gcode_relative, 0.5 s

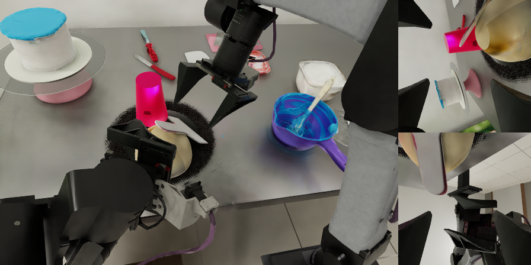R 287 -91 173, -28 39 -88, -80 -60 -2, 86. L 225 22 158, 82 -43 -38, -33 17 -93, 87. Camera -15 -19 502, 59 -16 -79, -17 -98 8

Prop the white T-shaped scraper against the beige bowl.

T1 G91 G1 X-3.8 Y-0.8 Z2.7 A0.0 B0.0 C0.0 S86.9
T2 G91 G1 X0.0 Y0.0 Z-0.3 A0.0 B0.0 C0.0 S87.0
